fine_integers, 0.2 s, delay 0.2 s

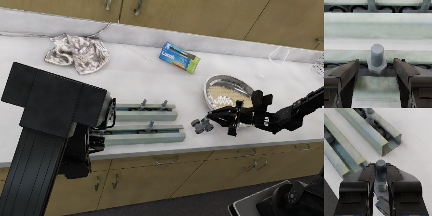R 372 -347 129, 65 60 -47, 68 -73 0, 11. L 440 106 50, 84 -13 -53, -16 -99 0, 40. Camera 29 193 710, 51 -46 -73, -37 -88 30
37244,-34670,12851,-22430,-8785,-13501,1079,44002,10648,4957,26798,-2143,14807,4023

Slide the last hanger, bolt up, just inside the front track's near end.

36994,-33787,9547,-22331,-9097,-13259,0,43007,11014,3302,27169,-2198,14232,3998
